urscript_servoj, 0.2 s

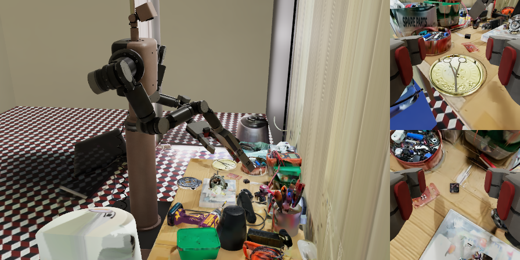R joints -70 104 -148 73 -8 -64 -148, 564 -70 109, 51 29 -81, 50 -87 0, 106. L joints -76 -108 68 -89 -69 63 104, 435 162 95, 68 -67 -29, -71 -70 -2, 106. Camera 484 -1778 915, -10 93 -34, 99 10 0
servoj([-1.2136, 1.8073, -2.5887, 1.2766, -0.1383, -1.1251, -2.5870]) # right
rq_move(1) # right
servoj([-1.3310, -1.8907, 1.1839, -1.5550, -1.1976, 1.1049, 1.8158]) # left
rq_move(0) # left

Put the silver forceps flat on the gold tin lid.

rq_move(2) # right
servoj([-1.3196, -1.8949, 1.1836, -1.5776, -1.1926, 1.1125, 1.8064]) # left
rq_move(1) # left
